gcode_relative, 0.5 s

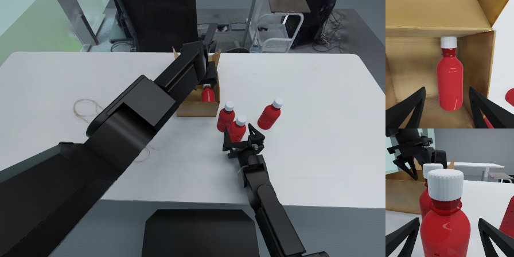R 507 -121 75, 99 15 1, 15 -99 1, 80. L 677 -10 98, 17 -20 -96, -2 -98 20, 59. Base. Camera 219 23 580, 50 2 -87, 0 -100 -2

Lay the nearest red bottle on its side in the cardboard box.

T1 G91 G1 X2.1 Y3.2 Z-2.4 A0.1 B0.5 C0.3 S10.9
T2 G91 G1 X-27.5 Y25.7 Z53.9 A5.5 B-15.7 C-2.0 S61.3
